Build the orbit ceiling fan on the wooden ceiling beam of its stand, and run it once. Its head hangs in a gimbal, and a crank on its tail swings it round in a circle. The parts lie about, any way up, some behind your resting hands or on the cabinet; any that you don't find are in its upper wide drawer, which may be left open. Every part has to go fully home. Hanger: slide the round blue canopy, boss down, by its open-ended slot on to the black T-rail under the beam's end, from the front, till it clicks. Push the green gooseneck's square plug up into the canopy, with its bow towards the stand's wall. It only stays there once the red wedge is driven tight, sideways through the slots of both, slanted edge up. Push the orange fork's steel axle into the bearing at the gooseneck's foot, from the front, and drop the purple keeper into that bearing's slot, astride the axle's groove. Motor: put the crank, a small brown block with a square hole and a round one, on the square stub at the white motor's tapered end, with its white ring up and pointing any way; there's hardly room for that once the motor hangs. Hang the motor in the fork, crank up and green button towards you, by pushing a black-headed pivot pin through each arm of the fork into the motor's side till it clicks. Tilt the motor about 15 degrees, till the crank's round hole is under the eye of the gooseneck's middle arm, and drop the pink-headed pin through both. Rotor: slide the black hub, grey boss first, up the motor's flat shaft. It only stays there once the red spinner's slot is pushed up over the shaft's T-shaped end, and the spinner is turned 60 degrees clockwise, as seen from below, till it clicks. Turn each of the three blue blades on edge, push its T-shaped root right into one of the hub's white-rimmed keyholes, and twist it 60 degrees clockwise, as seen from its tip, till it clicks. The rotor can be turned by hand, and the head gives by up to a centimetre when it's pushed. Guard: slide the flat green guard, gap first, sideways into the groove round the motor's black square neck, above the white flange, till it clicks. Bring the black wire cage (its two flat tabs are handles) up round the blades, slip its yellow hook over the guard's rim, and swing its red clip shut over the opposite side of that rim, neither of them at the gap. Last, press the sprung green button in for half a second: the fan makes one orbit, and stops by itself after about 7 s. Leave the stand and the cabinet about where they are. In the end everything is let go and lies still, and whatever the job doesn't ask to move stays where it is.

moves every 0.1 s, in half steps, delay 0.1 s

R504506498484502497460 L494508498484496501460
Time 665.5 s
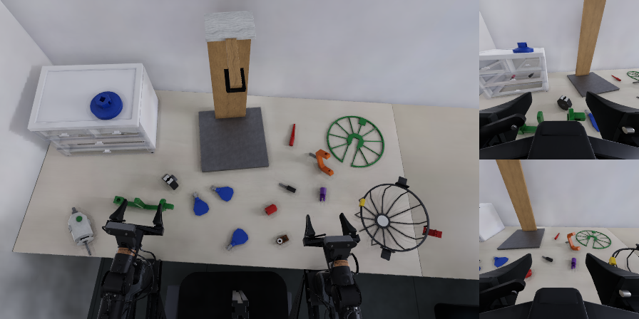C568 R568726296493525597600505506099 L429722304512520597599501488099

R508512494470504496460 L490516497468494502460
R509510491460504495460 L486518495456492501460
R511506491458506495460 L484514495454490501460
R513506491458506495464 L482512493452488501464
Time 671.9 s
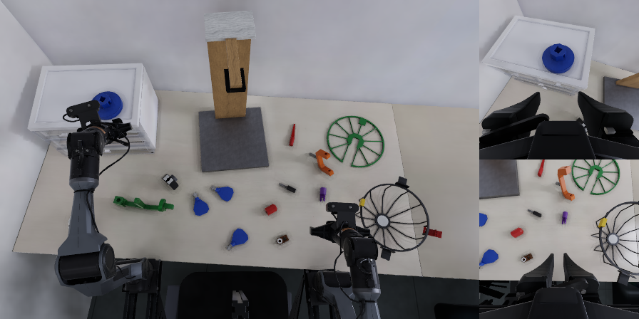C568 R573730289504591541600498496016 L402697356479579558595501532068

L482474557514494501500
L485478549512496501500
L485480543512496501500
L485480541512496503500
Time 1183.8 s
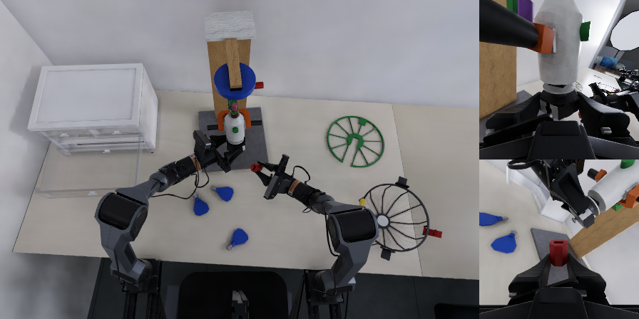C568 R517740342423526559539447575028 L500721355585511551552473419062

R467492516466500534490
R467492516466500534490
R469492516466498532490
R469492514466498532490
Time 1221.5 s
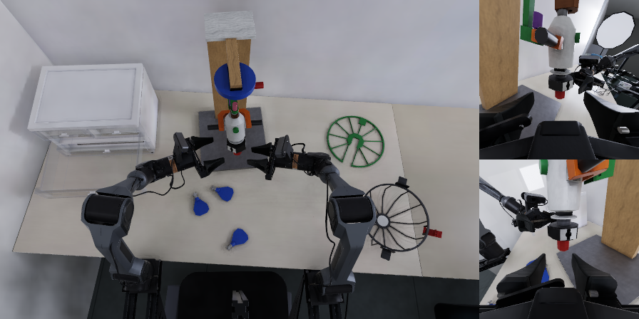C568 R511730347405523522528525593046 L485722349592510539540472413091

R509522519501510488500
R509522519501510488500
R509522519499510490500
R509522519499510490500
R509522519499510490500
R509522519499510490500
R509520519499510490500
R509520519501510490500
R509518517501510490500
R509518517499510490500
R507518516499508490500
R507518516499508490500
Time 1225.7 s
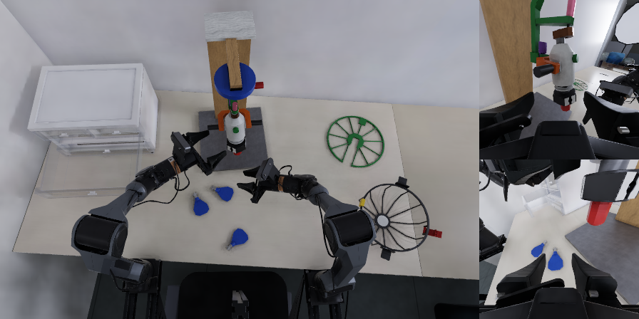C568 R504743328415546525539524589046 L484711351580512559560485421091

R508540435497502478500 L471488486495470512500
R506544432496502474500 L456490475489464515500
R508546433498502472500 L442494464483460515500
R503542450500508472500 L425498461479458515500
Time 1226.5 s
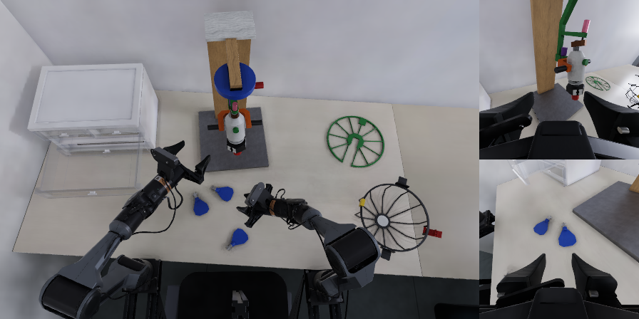C568 R504754312431567528549515586046 L468705341553526581585488448091

R481510519503514486500 L435502486485472513500
R474502538505516488500 L425504493487470515500
R467502550507518486500 L416498497487466515500
R467504552507518486500 L418494499489468513500
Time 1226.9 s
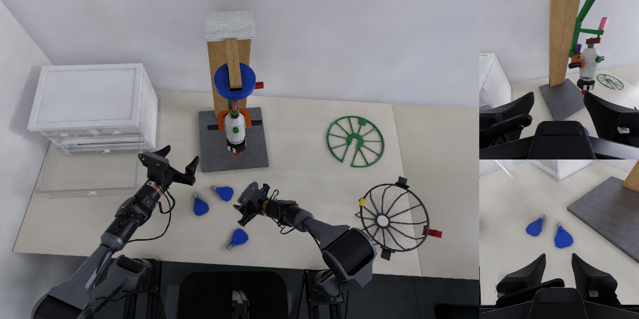C568 R501756315440572535558509581046 L458704338540534585592490461091

R457502553505522488500 L411492494487468513500
R447500553503526488500 L407488490485470515500
R441496554501526488500 L409490486483472515500
R436494540501528490500 L416496469479476511500
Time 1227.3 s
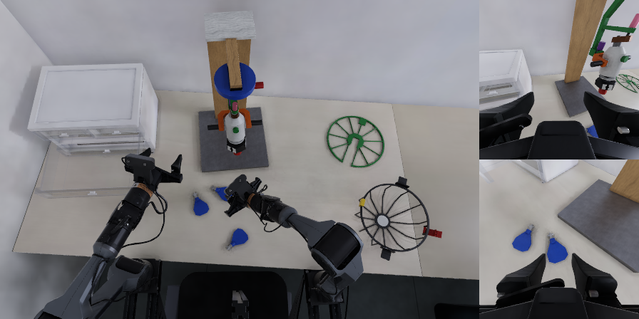C568 R494755323450575544569503573046 L445703337522541589598495479091

R434492528501528492500 L421498457477478509500
R431490520502532494500 L425498447477478509500
R430494502498528494500 L438500434474484508500
R431498482492528493500 L449500423472488504500
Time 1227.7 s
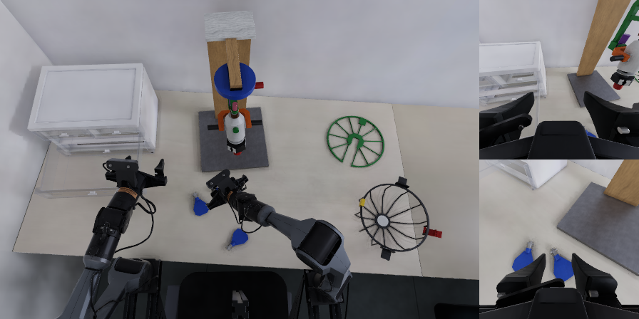C568 R481754327462577552580499560046 L430702329507552585600499493091

R434504472488526493500 L461502422472492504500
R454506477490518493500 L476502441478496501500
R468506476492512493500 L488502467486498501500
R474508476492508495500 L495500484492500500500
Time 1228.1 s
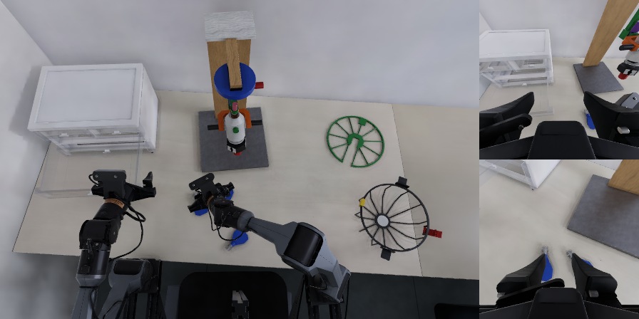C568 R472754322470581551587501549046 L426702320504561579600499496091

R477506477492506495500 L500498492
R475506478494504494500 L498498494
R479504483496502494500 L498496494
R483504487498502496500 L498496494
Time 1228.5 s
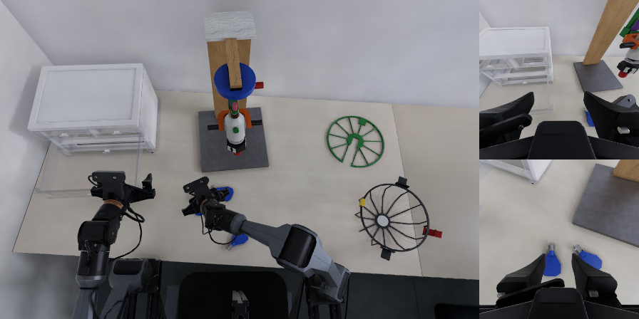C568 R469755317474584548589502545046 L426703320504561579600499496091

R485504489498502496500 L500496494
R485504491 L500498494
R485504491498502498500 L498498494
R485504491498502498500 L498498494
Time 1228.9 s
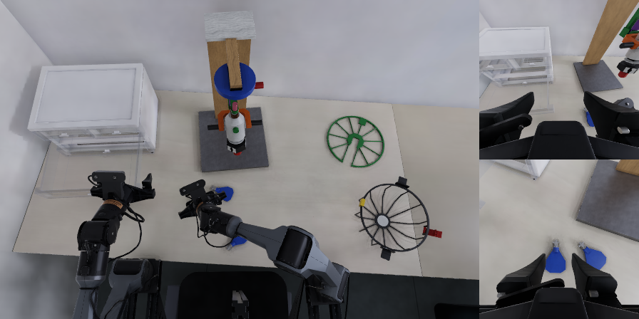C568 R467755315476585546590501544046 L426702320504561579600499496091

R488502497 L498498494
R492502500 L500498494
R494502504 L498498494
R494502504 L498498494
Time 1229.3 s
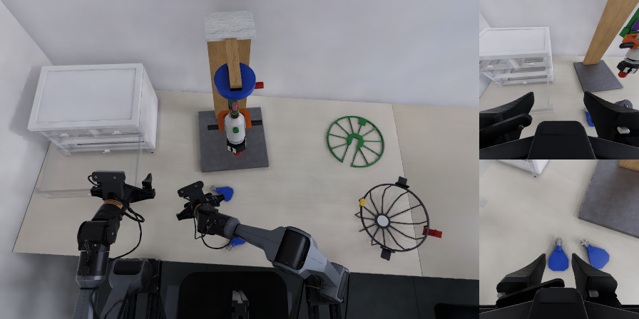C568 R466755314476586545590502543046 L426702320504561579600499496091

R494500504 L498498494
R494500504 L498498494
R494500504 L498498494
R494502506 L498498494
R494500506 L498498494
R496502504 L498498494
R498500504 L498498494
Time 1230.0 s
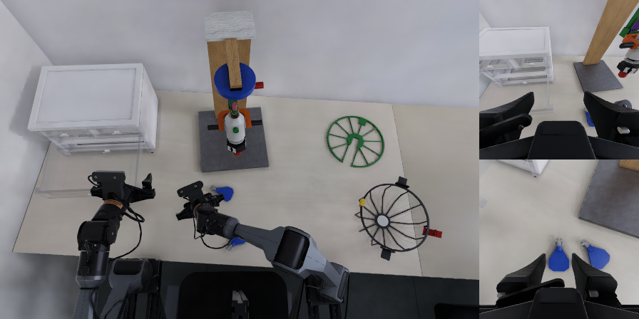C568 R466755314477586546590502543046 L426702320504561579600499496091

R498500504 L498498494
R498500504 L498498494
R498500504 L498498494
R498500504 L498498494
R498502504 L500498494
L500498494
L498498494
L498498494
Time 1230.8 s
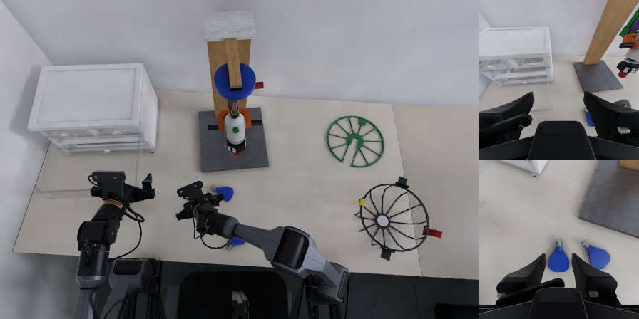C568 R466756314477586546590501543046 L426702320504561579600499496091

L498498494
R497516512 L500498494
R493532522502502500500 L498498494
R488542525 L498498494
R488540527 L498498494
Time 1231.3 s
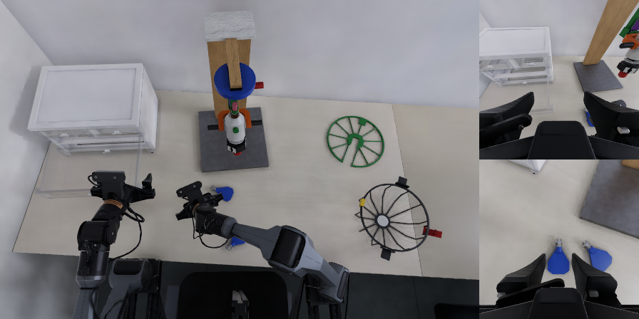C568 R465759315478586546590499544046 L426702320504561579600499496091

R489526523 L498498494
R489518521 L498498494
R489514519 L498498494
R491514517 L498498494
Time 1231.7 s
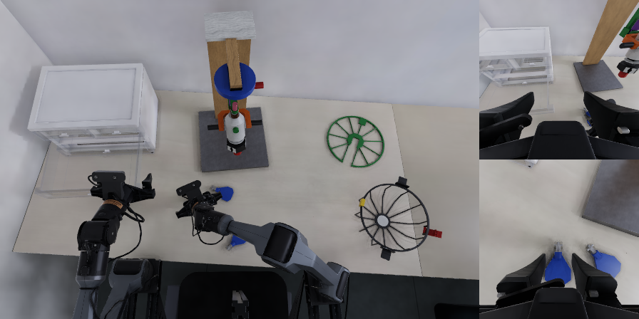C568 R464764318479586546590499543046 L426702320504561579600499496091

R493510514 L498498494
R493510514 L498498494
R493510514 L498498494
R493512514 L498498494
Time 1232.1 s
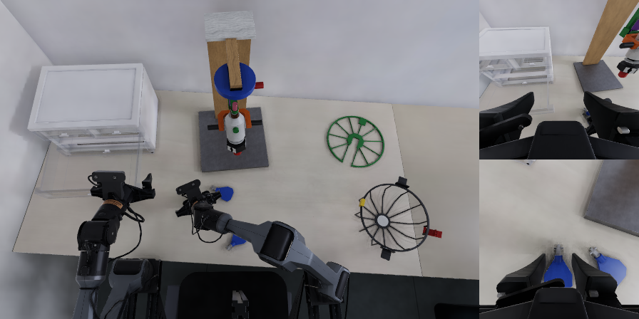C568 R463767319479586546590499543046 L426702320504561579600499496091

R493512514 L498498494
R495506512 L498498494
R495500510 L498498494
R497498508 L498498494
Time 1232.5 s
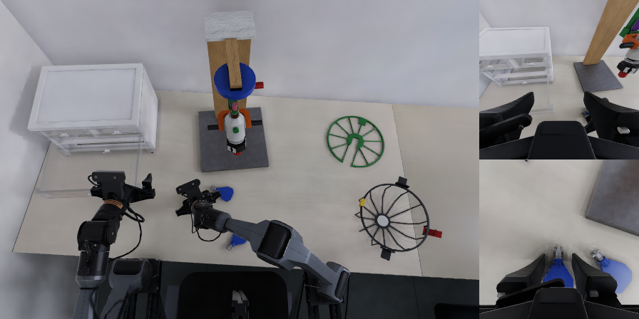C568 R463769320479586546590499543046 L426702320504561579600499496091

R496498506 L498498494
R496498506 L498498494
R496498506 L498498496
R496498506
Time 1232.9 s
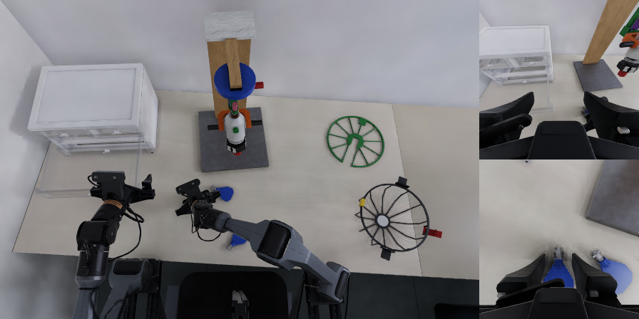C568 R462769320479586546590499543046 L426702319504562578600499496091

R498498506
R498498506
R498498506
R498498506
R498498506
R498498504
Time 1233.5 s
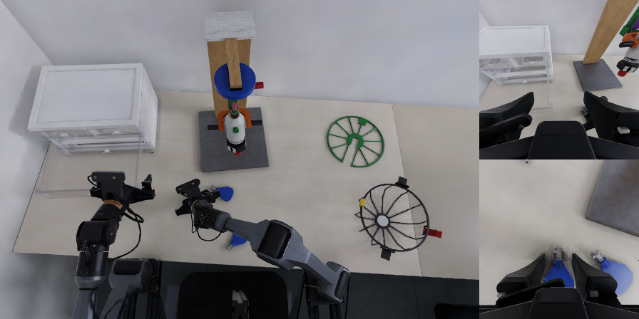C568 R462769321478586546590500543046 L426702319504562578600499496091

hold
hold
hold
R500500500500500500460
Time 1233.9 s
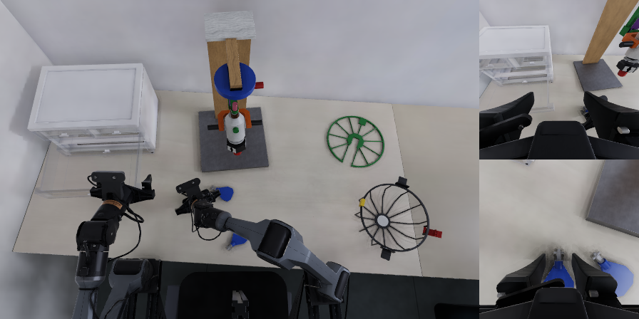C568 R462769321477586546590500543046 L426702319504562578600499496091

R500500500500500500460
R500500502500500500469
R500500500500500500487
R500500500500500500487
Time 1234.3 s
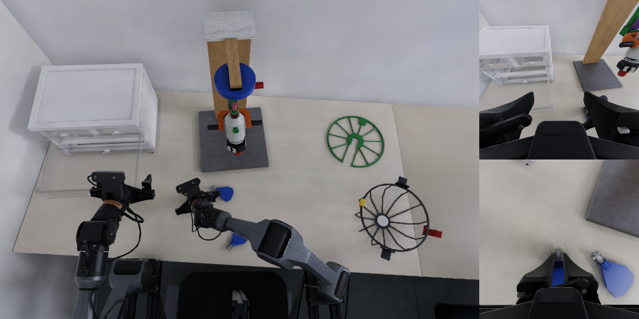C568 R462769321477586546590500543015 L426702319504562578600499496091

R500500500500500500487
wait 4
R502474502
R502448502
R503422510500506508490
R505406518501512514490
R508404528499518522490
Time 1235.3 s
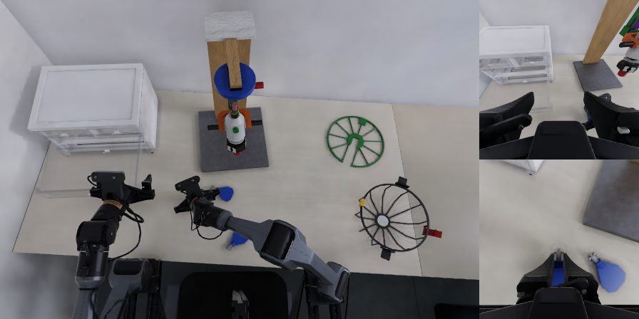C568 R462760322475585547591504541015 L426702319504562578600499496091

R508408536500522526490
R508430528499518522490
R510430529498520526490
R510426529498520530490
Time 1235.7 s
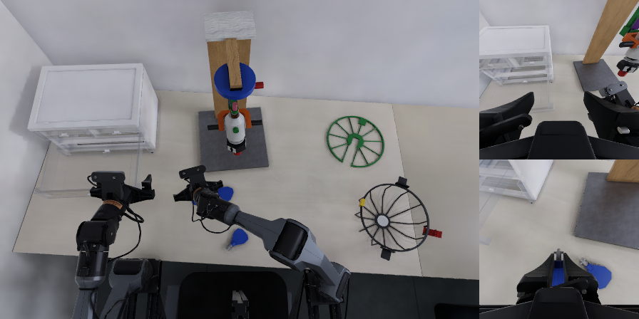C568 R463749327471581550594513533015 L426702319504562578600499496091

R508432528498518528490
R510428527500520530490
R514426527500520532490
R513432523498518530490
